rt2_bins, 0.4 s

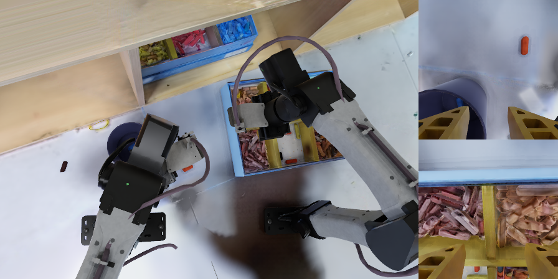R 255 -91 114, -1 8 -100, 99 16 0, 46. L 162 145 127, 20 -20 -96, -90 -43 -9, 31. Camera 129 157 794, 11 -18 -98, -2 -98 18

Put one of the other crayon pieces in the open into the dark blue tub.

0 128 128 128 128 128 128 129 119 96 81 116 131 119 145
